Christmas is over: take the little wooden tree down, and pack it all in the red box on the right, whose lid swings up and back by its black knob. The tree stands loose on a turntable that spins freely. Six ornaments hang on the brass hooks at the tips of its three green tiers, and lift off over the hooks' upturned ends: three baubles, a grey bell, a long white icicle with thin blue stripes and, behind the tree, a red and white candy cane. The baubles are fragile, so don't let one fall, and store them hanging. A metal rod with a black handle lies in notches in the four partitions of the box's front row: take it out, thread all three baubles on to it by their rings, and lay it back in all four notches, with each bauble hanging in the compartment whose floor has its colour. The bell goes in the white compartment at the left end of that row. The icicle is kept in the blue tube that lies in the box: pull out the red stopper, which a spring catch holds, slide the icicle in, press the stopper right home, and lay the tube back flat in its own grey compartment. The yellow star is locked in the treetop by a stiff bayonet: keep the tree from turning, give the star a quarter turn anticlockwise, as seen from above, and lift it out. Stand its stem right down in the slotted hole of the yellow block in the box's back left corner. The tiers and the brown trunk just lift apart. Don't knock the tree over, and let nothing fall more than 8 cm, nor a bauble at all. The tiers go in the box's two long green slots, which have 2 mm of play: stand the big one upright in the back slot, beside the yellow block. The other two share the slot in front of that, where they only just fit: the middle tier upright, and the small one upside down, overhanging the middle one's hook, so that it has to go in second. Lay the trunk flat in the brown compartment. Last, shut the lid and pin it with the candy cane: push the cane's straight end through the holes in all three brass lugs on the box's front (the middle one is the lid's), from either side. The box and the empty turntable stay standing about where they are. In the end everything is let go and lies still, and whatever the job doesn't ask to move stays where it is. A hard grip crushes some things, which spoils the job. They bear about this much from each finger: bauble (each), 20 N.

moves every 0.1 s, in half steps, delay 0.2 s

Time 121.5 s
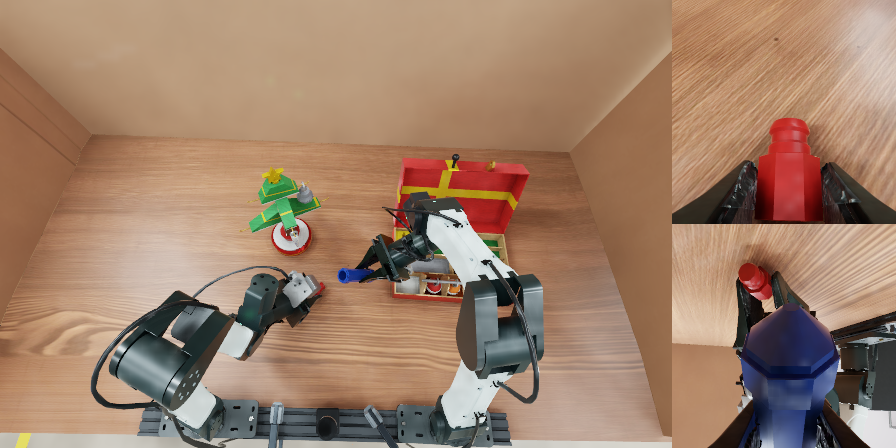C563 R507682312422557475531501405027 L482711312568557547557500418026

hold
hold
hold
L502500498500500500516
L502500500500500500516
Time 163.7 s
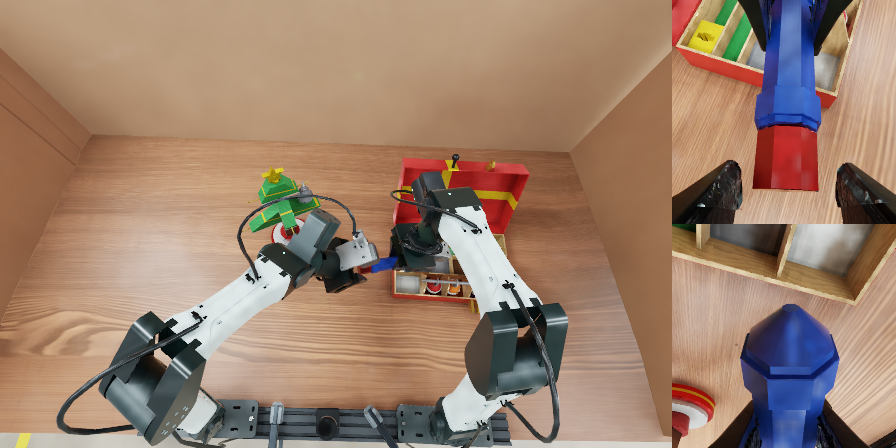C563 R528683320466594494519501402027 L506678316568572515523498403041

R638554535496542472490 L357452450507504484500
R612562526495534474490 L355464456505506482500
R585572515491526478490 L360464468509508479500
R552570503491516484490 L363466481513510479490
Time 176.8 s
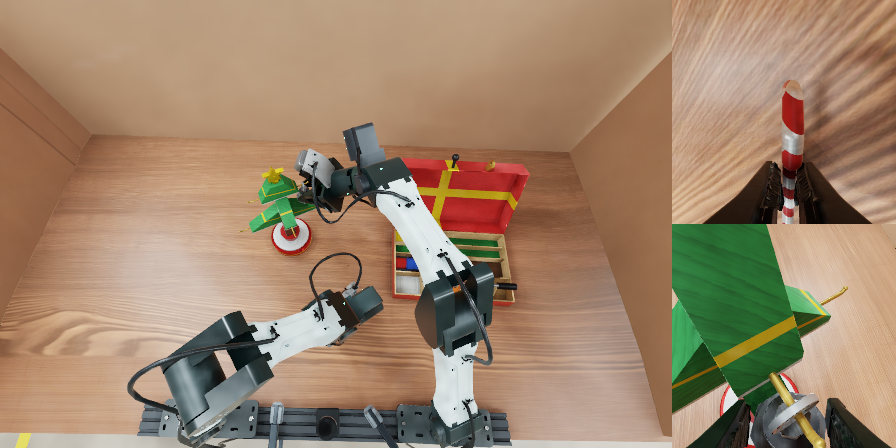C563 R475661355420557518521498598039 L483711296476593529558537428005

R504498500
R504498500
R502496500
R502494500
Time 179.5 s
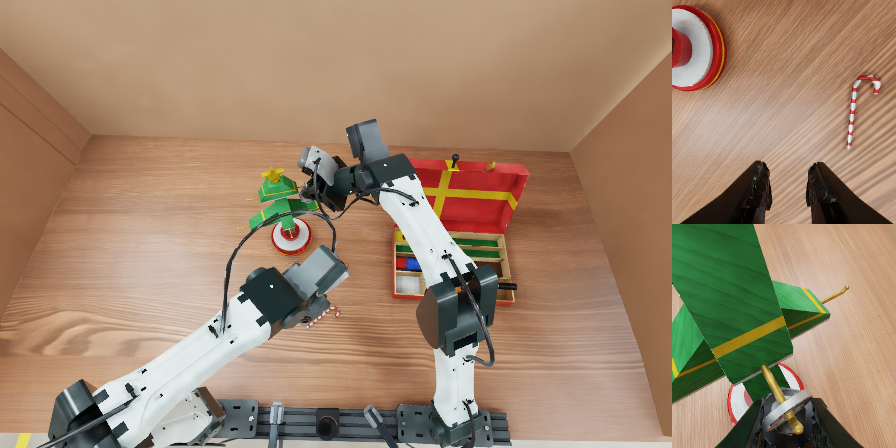C563 R479659355421559518524503597023 L478668305510592538561524425015

R569512518504514498490 L482370569508536456508
R576540496498530492490 L484374573508538456506
R582554459489550487490 L484382577507540454509
R585540443489564483490 L487392585507542454506
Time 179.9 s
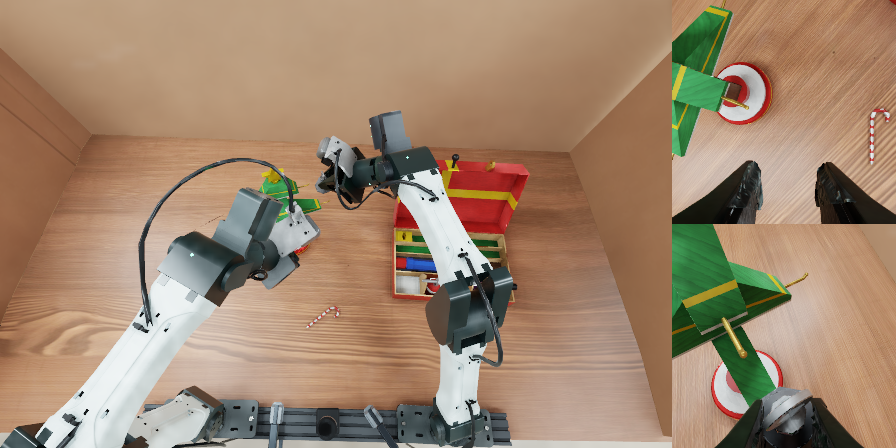C563 R489660357423559524530501595023 L470645318532585542560516421026

R595536441489574481490 L481412595509544447508
R601546446487580481490 L478424605513546441506
R603562448483584479490 L479466597511544443500
R601568446481584479490 L485496587511540449500
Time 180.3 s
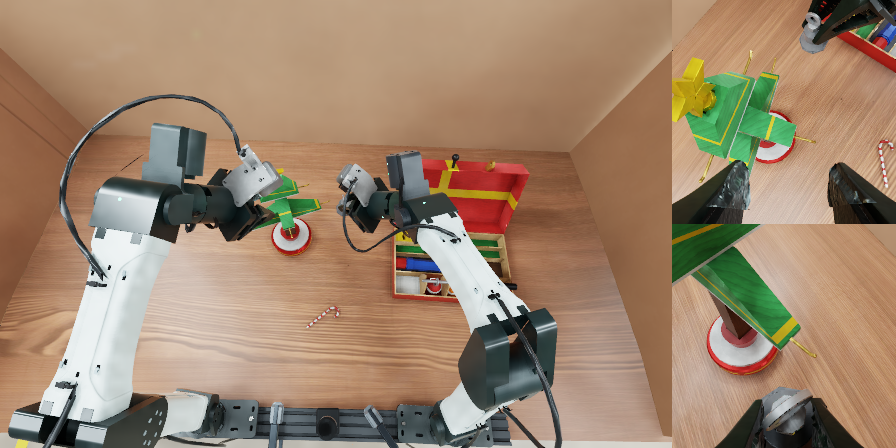C563 R500664346435564542554499584023 L462630332552575540553508416036

R599564447483584479490 L495512560510532459500
R601558448487586479490 L500512544508526468500
R603556448489586477490 L505500526509518475500
R607556446491588476490 L505496520507512484500
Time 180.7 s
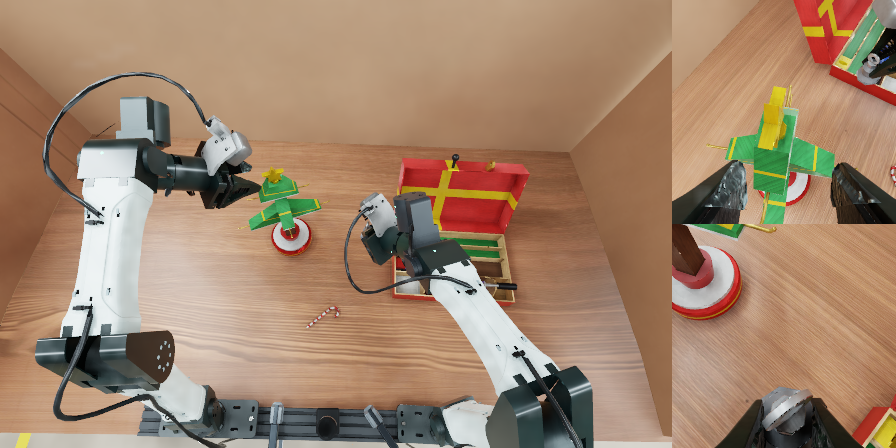C563 R516675333465575556584499554023 L457631345573560532541500409037

R607554446491586476490 L503496516505508488500
R607552444491584476490 L501500516503504490500
R588546459495572478490 L499502516502502492500
R573542472499560482490 L499504514500502492500
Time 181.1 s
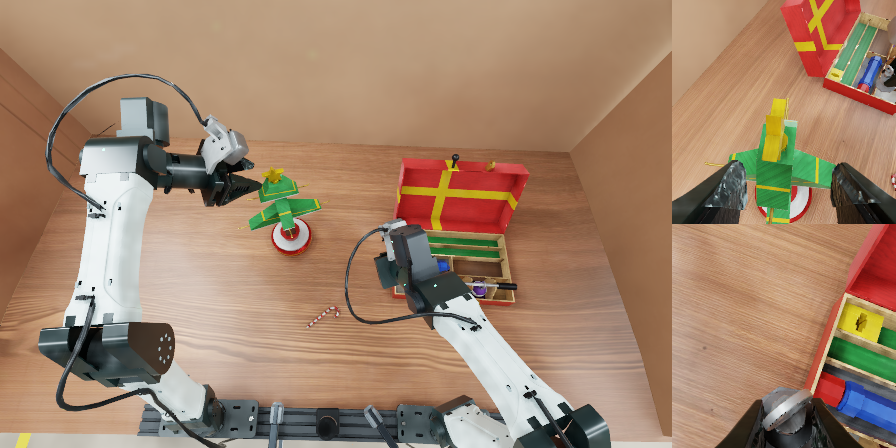C563 R529683321495581558598492519023 L458630345577556531537501407037

R553540485501542486490 L499508512498502494500
R542544492501528490490 L499506510
R528530500502516492490 L500500506
R522520501498510492490 L500492502
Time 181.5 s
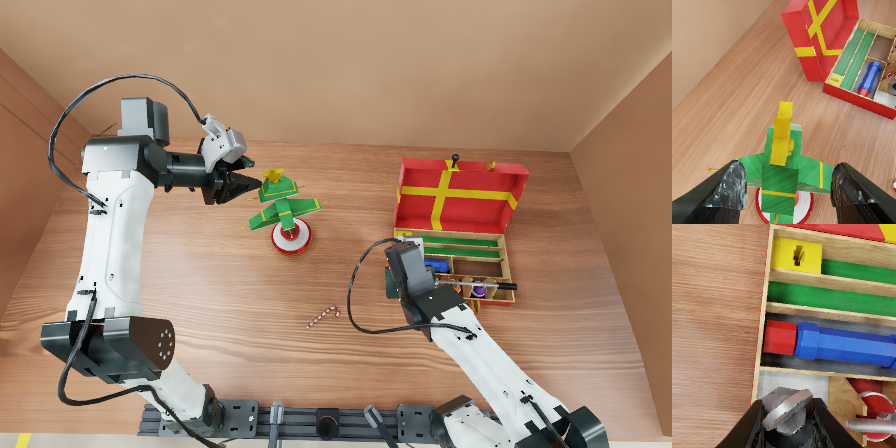C563 R536689317512581557599488496023 L458632347579554530536499407037

R518514503498508492490 L500492500
R518512503498506492490
R518512503497506490490
R516512503497506490490
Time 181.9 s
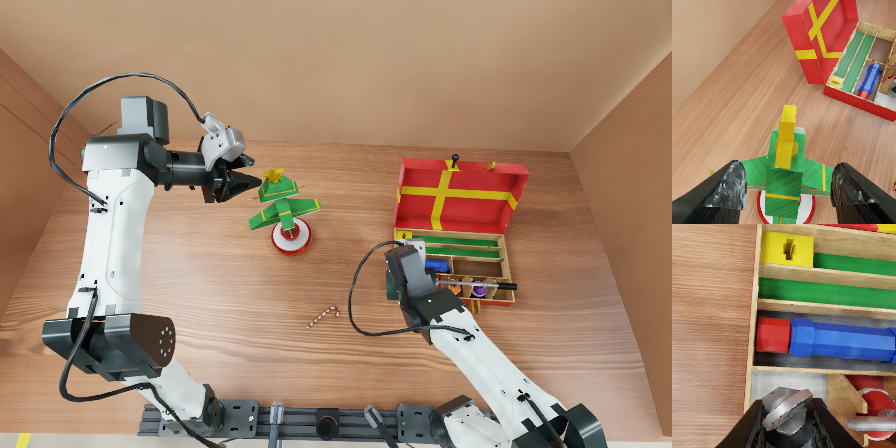C563 R537690317513581557599488495023 L458631347579553530536500407037

R514512503498504492490
R510508501
R504502502
R504504500
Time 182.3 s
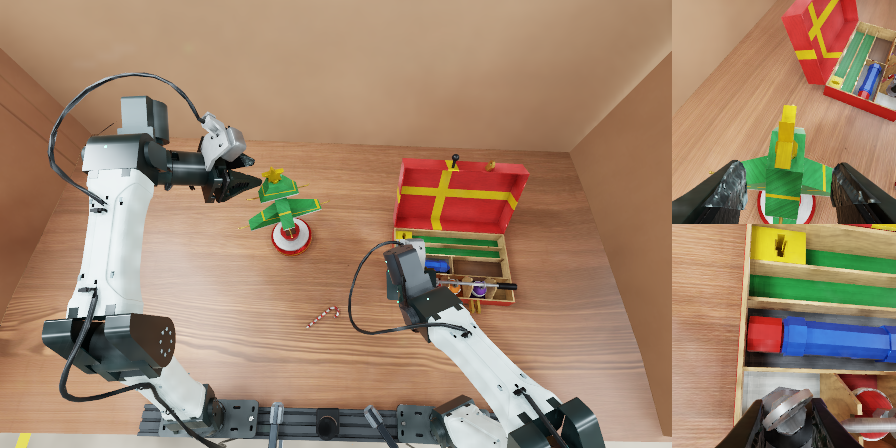C563 R538692317516581556599485493023 L458631347579553530536500407037

hold
hold
hold
R502520500
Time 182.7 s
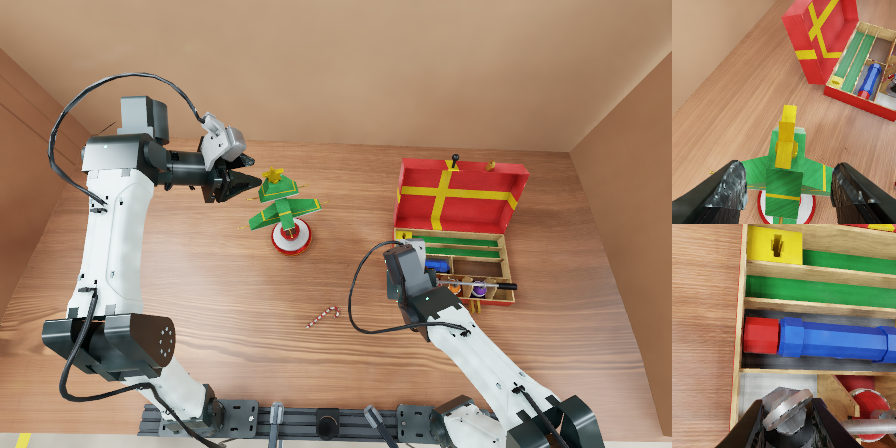C563 R538692317517581556598484493023 L458631347579553530536500407037

R500536500
R502538494
R502534494
R500526498
R498526498
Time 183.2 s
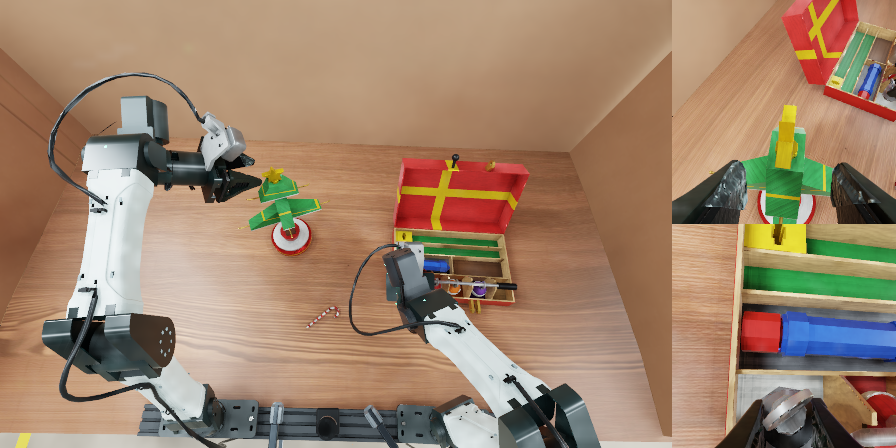C563 R539697317517581556598484492023 L458631347579553530536500407037

R500526496
R500520498
R498518498
R498518498
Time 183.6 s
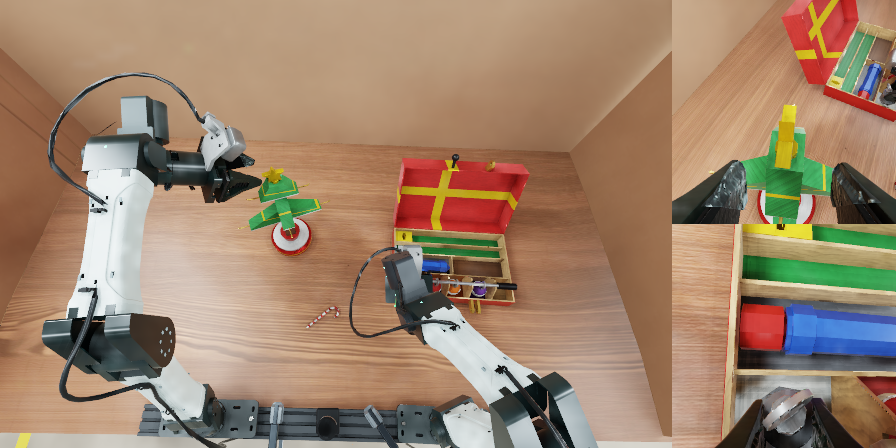C563 R539701317517581556598484492023 L458631347579553530536500407037

R500518498
R500514498
R498508498
R498504498
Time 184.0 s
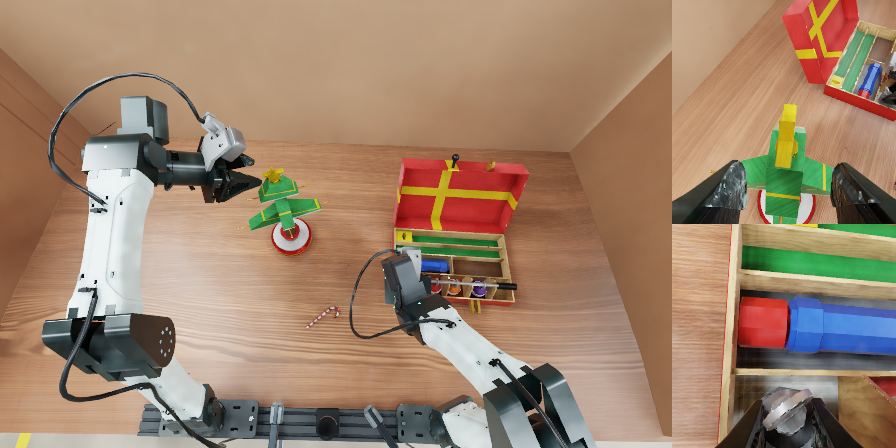C563 R539704317517581556598484492023 L458631347579553530536500407037

hold
hold
R498500500498500502514
hold
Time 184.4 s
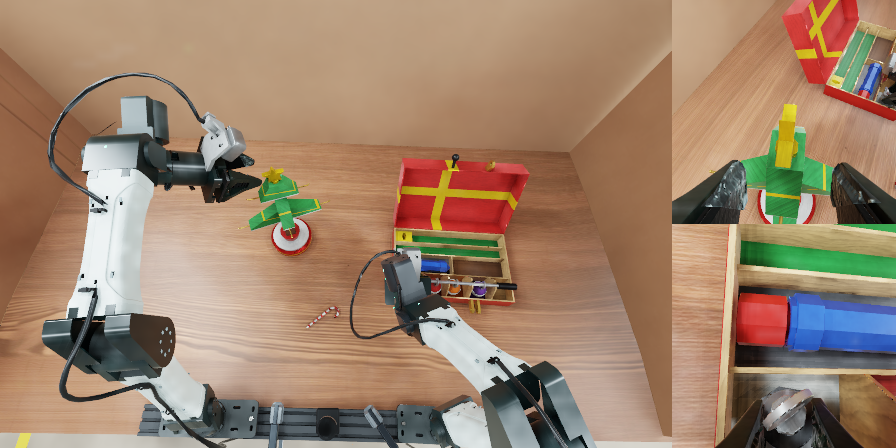C563 R539704317518581556598484492023 L458631347579553530536500407037

hold
R496500500500498502491
R496500500500498502491
R496500500498498500495
